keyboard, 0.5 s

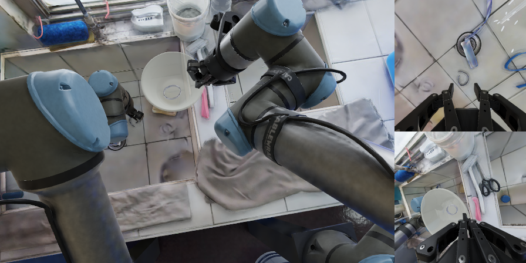R 8 638 281, -40 92 3, 92 40 -7, 3. L -252 985 302, 0 100 0, -87 0 49, 55. Camera 1048, 0 97 23, 100 0 0

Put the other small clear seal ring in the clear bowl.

R> x3 L> f39 w2 x1
